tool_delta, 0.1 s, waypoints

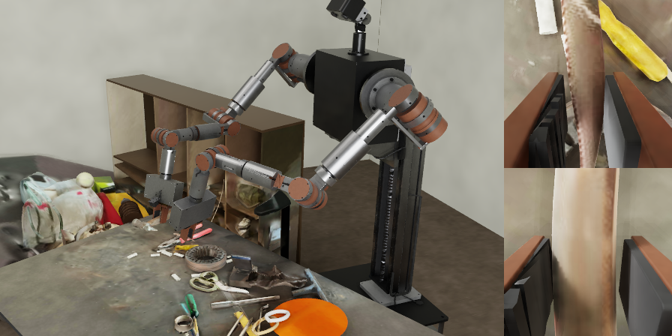R -328 854 1822, -16 97 -20, -80 0 60, 28. L -208 817 1619, -24 95 22, 67 0 74, 15. Camera 898, 0 34 94, 100 0 0

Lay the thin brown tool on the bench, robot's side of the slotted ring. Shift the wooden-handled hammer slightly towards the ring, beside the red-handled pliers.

R498498520500500501472 L441596480501499500485
